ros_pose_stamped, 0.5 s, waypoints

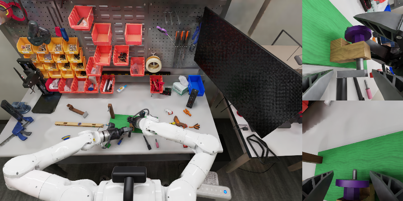R 497 46 67, 54 43 -72, -4 -84 -54, 57. L 424 61 59, 44 -80 -41, -7 -48 87, 59. Camera -81 -61 1046, 62 -2 -78, 0 -100 3
right_pose: {position: {x: 0.4974, y: 0.0456, z: 0.0675}, orientation: {x: -0.922, y: 0.097, z: -0.266, w: 0.264}}
right_gripper: {position: 0.0567}
left_pose: {position: {x: 0.4243, y: 0.0613, z: 0.0585}, orientation: {x: 0.835, y: 0.083, z: 0.213, w: 0.501}}
left_gripper: {position: 0.0589}

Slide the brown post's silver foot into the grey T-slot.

right_pose: {position: {x: 0.4834, y: 0.0336, z: 0.0878}, orientation: {x: -0.922, y: 0.098, z: -0.267, w: 0.263}}
right_gripper: {position: 0.0565}
left_pose: {position: {x: 0.4066, y: 0.1208, z: 0.0863}, orientation: {x: 0.865, y: -0.010, z: 0.195, w: 0.463}}
left_gripper: {position: 0.0376}
